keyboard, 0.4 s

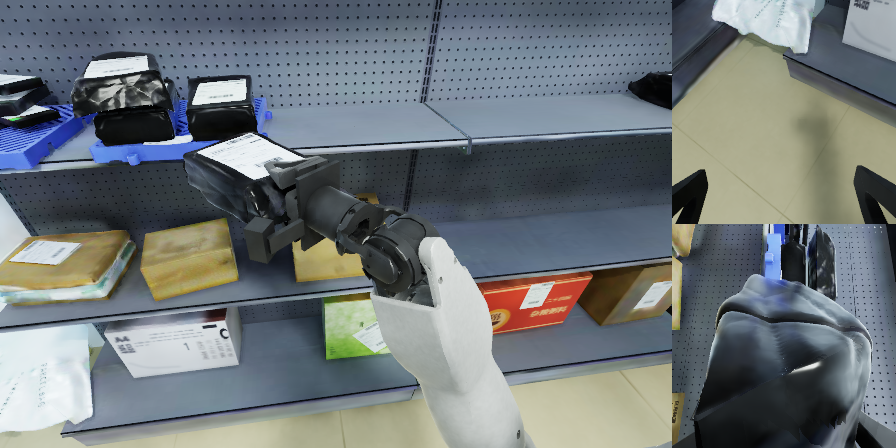R -83 229 403, -73 2 69, -1 -100 1, 51. L -488 747 113, -60 62 51, 72 14 68, 90. Base. Head -44 37. Camera 273, 0 60 80, 100 0 0

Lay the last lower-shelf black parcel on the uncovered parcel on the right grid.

R> a31 r55 s3 e1 x41 L> r1
